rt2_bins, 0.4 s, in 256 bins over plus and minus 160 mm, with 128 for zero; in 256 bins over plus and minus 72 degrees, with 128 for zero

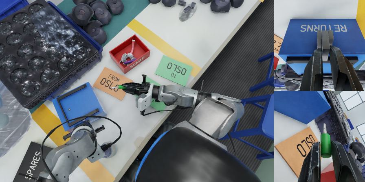R 261 -136 77, 91 39 -15, 34 -48 81, 13. L 280 54 98, 39 -19 -90, 43 90 0, 8. Camera 102 10 690, 18 -25 -95, -82 -57 0

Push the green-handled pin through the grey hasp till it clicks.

0 100 175 125 118 126 154 255 128 128 128 128 128 128 255
